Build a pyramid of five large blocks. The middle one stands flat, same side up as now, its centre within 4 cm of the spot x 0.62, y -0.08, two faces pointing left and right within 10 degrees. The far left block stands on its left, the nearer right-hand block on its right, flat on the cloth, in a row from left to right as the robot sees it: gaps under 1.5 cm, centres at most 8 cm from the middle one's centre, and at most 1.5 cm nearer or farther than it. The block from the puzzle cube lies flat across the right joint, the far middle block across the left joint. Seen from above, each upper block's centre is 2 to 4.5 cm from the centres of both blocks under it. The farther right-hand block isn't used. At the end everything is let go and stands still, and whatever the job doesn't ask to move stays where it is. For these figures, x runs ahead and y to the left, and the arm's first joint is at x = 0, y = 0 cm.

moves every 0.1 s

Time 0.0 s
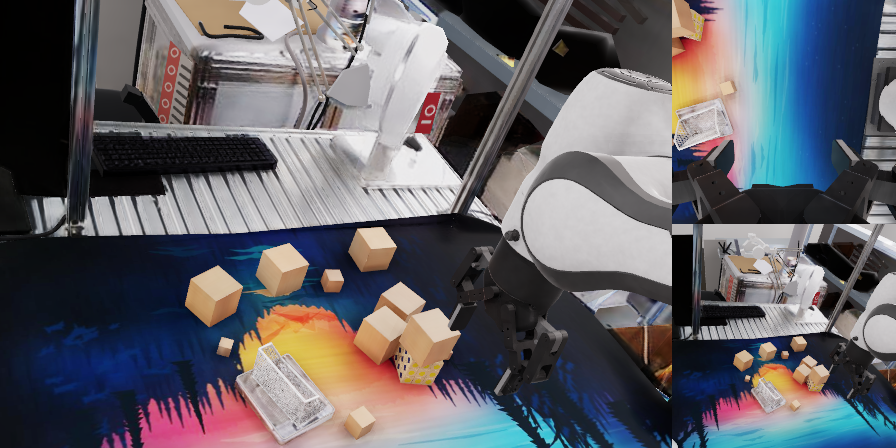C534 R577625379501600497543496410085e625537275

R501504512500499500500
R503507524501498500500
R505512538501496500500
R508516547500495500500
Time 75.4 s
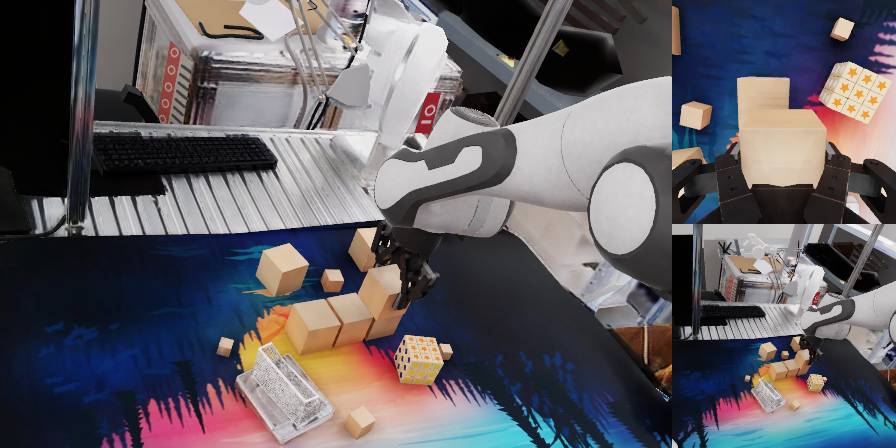C534 R573677461499600501554501416057e594553361

R490505515498503498490
R490505514498503498490
R491504514498503498490
R491504513498503498490
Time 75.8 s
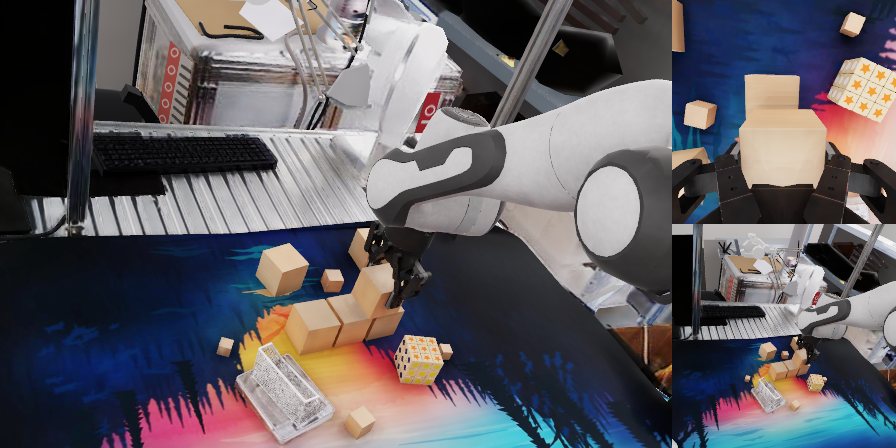C534 R570679463499600500553501415057e593555363

R492503512498503498490
R494502511498503498490
R496501509498503498490
R497499508498503498490
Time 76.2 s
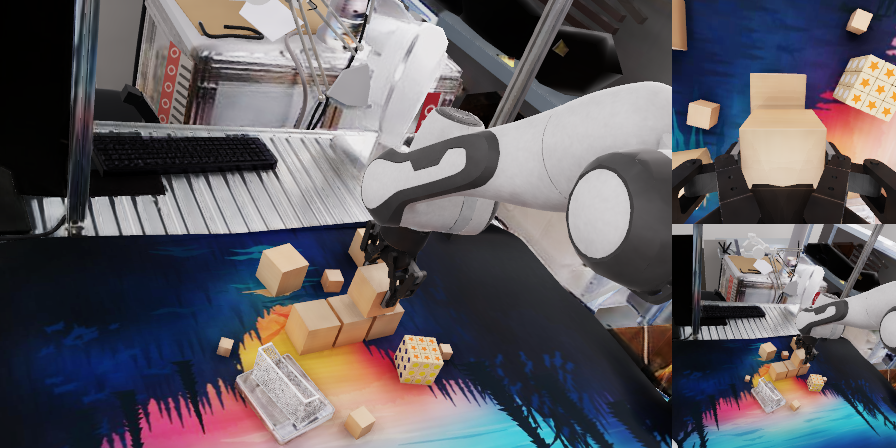C534 R569680464499600500553501415057e592557364

R498499507498503498490
R498498507498503498490
R498499508
R499499507
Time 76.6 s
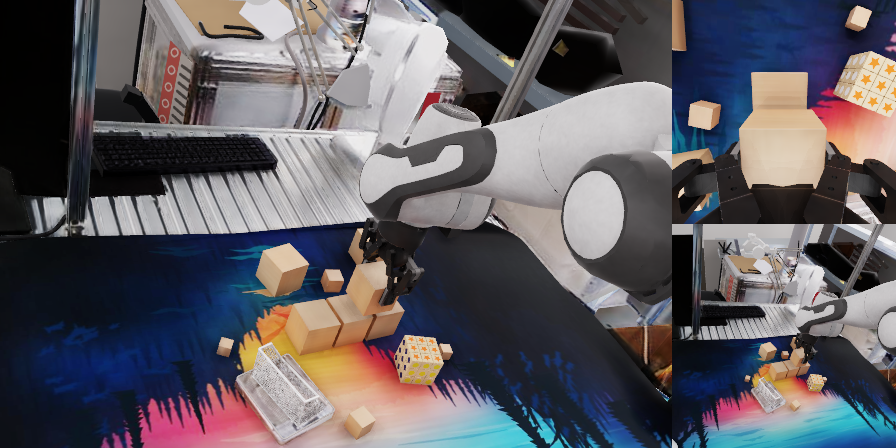C534 R568679465499600498551499414057e592558365

R501500505
R502500502
R503500501
R503499499
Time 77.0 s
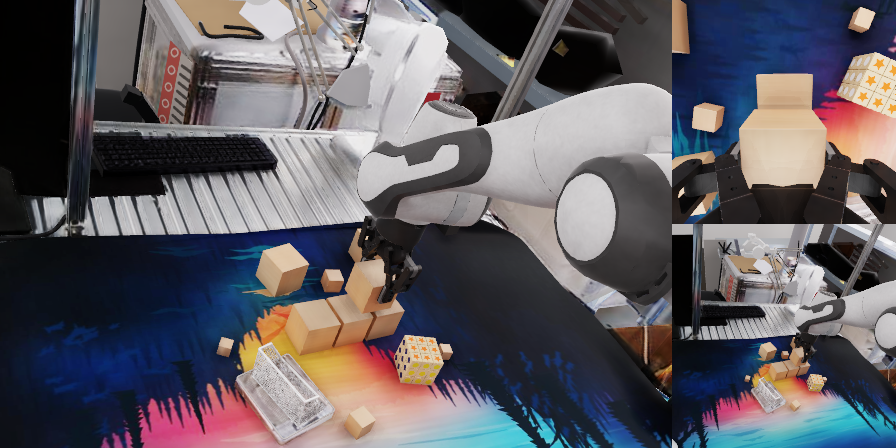C534 R568680466500600498550498414057e591559365

R502499499
R501499499
R501499498
R500499498
R500499498
R500499498
R500499498
R500499498
R501499498
R501499498
R501499498
R500499498
R500499498
R500499498
R500502498
R500505498
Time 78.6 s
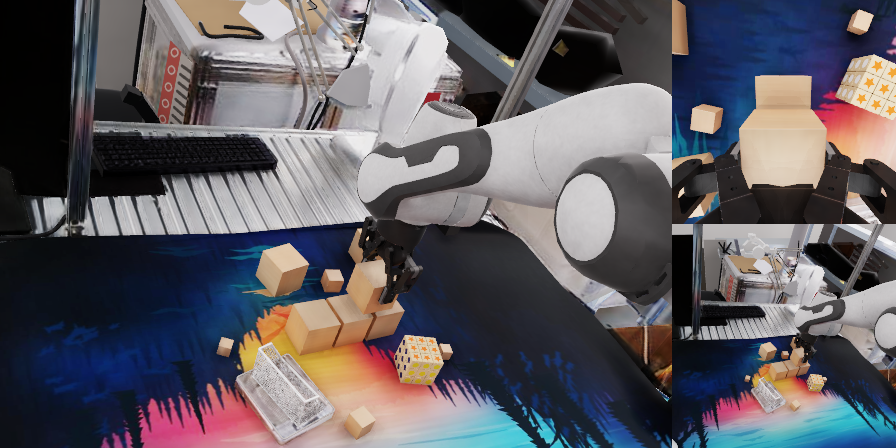C534 R569680466501600498551498414057e591559365

R500505499
R500507500
R499507501
R499508503
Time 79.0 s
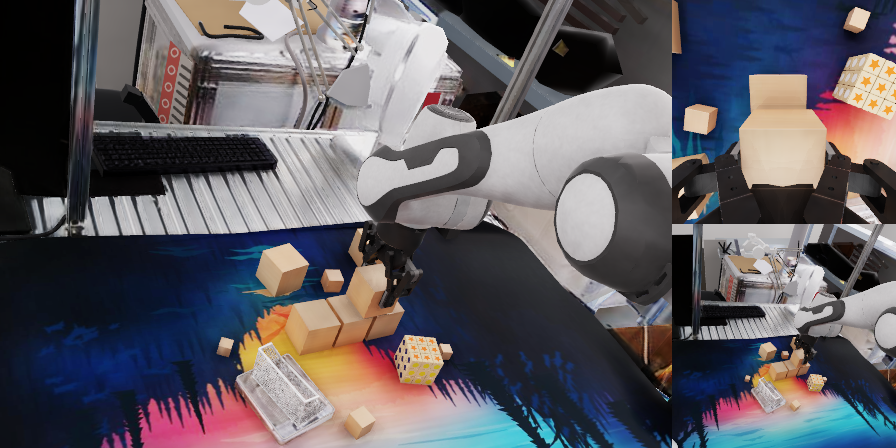C534 R569681465501600497551497414057e591559365

R499509504
R498508505
R498507505
R498507506
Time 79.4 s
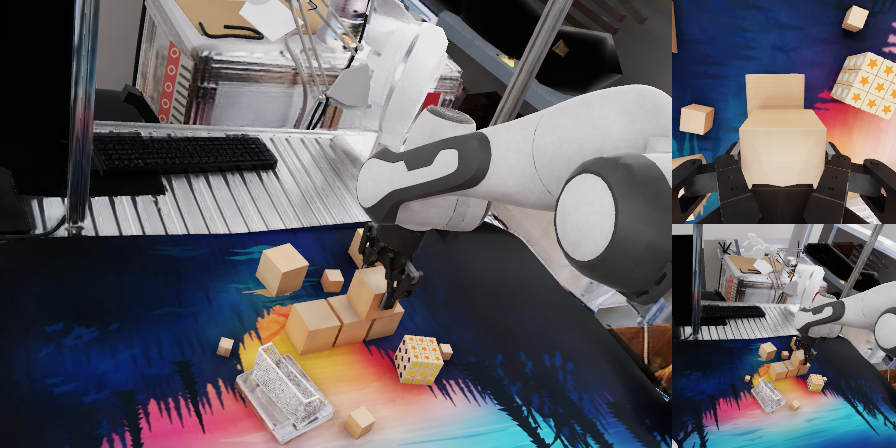C534 R569682464501600497550497414057e591559365

R498507506
R498506507
R498506507
R498506506
R498505504
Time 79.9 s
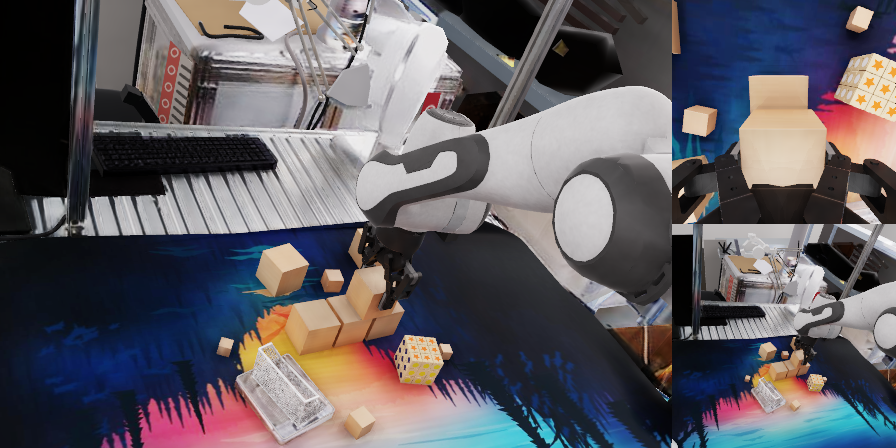C534 R569682465501600498551498414057e591559366

R498504503
R498502502
R499502502
R499502502
R499502502
R499502502
R499502502
R499502501
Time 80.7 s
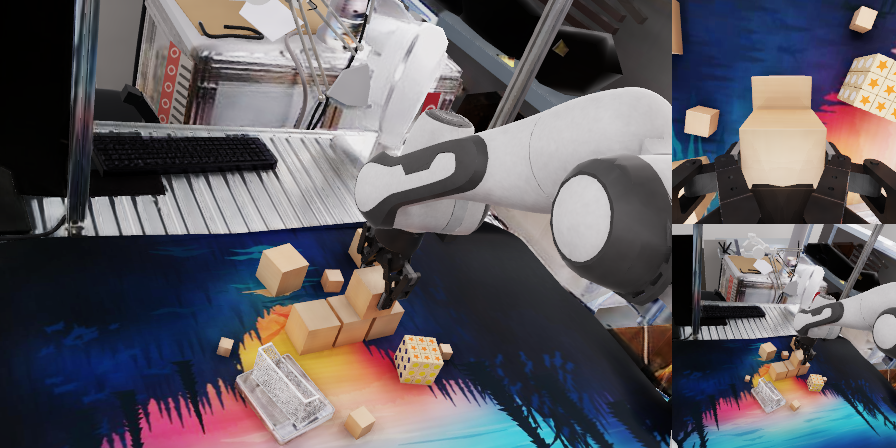C534 R569683466501600499551499414057e591560366

hold
hold
R500500500
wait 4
R500499499500500500528
